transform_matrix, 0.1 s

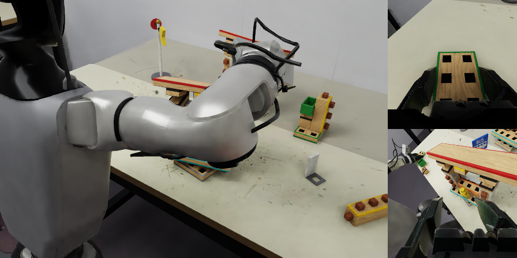R 238 -164 220, 27 73 -62, 72 -58 -37, 50. L 237 433 13, 84 22 -50, 25 -97 -1, 63. Camera -253 -467 541, 67 49 -55, 59 -81 0
right matrix: 0.633 0.724 0.273 0.238 0.352 -0.583 0.732 -0.164 0.689 -0.367 -0.625 0.220; gripper: 0.050
left matrix: 0.482 0.249 0.840 0.237 0.116 -0.968 0.221 0.433 0.868 -0.009 -0.496 0.013; gripper: 0.063

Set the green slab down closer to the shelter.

right matrix: 0.632 0.725 0.272 0.239 0.352 -0.582 0.733 -0.164 0.690 -0.368 -0.623 0.220
left matrix: 0.494 0.249 0.833 0.238 0.126 -0.968 0.215 0.423 0.860 -0.001 -0.510 0.034; gripper: 0.023
